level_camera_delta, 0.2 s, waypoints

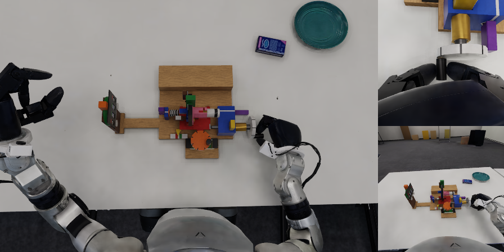R 207 790 148, -50 86 7, 0 -9 100, 12, tips -19 71 117, -18 99 118, -53 46 56. L -234 441 176, 81 15 57, -17 -87 47, 25, tips 7 67 123, 13 107 122, 51 52 62. Camera 832, 0 98 22, 100 0 0

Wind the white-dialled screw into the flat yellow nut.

R500483504501500500488t500500500i500500500 L500500500500500500505t500500500
